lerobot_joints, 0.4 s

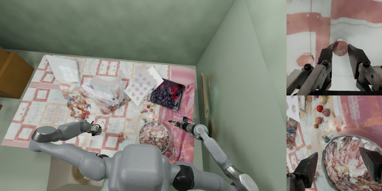R joints -103 10 51 119 137 -36 24, 369 -235 226, 33 54 -77, -17 -77 -61, 68. L joints -53 -20 144 -100 -23 -2 24, 247 423 34, 0 -20 -98, -100 -1 0, 23. Camera 64 6 1435, 41 2 -91, 10 -100 2
{"right_j1.pos": -103.0, "right_j2.pos": 10.4, "right_j3.pos": 50.9, "right_j4.pos": 119.2, "right_j5.pos": 136.9, "right_j6.pos": -36.3, "right_j7.pos": 24.3, "right_grip.pos": 77, "left_j1.pos": -52.6, "left_j2.pos": -19.5, "left_j3.pos": 143.7, "left_j4.pos": -99.9, "left_j5.pos": -22.9, "left_j6.pos": -1.9, "left_j7.pos": 24.2, "left_grip.pos": 26}

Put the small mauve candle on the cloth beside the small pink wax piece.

{"right_j1.pos": -103.0, "right_j2.pos": 10.4, "right_j3.pos": 50.9, "right_j4.pos": 119.2, "right_j5.pos": 136.9, "right_j6.pos": -36.3, "right_j7.pos": 24.3, "right_grip.pos": 77, "left_j1.pos": -48.4, "left_j2.pos": -20.9, "left_j3.pos": 141.4, "left_j4.pos": -98.4, "left_j5.pos": -23.9, "left_j6.pos": -2.6, "left_j7.pos": 22.3, "left_grip.pos": 0}
